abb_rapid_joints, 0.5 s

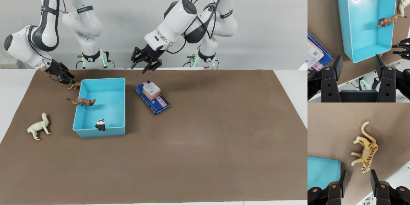R joints -26 -18 2 -152 22 111 38, 306 -450 87, -19 44 -88, -95 -31 5, 42. L joints -21 -5 -24 -118 -36 134 -22, 418 -64 274, 3 -55 -83, 0 -83 55, 56. Camera 1044 -27 873, -59 4 -81, 3 100 3
T_ROB_R: MoveAbsJ [-25.9,-17.9,2.0,-152.4,21.8,111.0,37.9], vmax, fine, tool0;
T_ROB_R: g_MoveTo 42.0;
T_ROB_L: MoveAbsJ [-21.5,-4.7,-23.9,-118.2,-35.8,133.8,-22.3], vmax, fine, tool0;
T_ROB_L: g_MoveTo 55.9;

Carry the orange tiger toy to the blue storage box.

T_ROB_R: MoveAbsJ [-24.9,-18.6,-2.6,-163.4,32.1,116.9,23.1], vmax, fine, tool0;
T_ROB_R: g_MoveTo 41.8;
T_ROB_L: g_MoveTo 55.6;
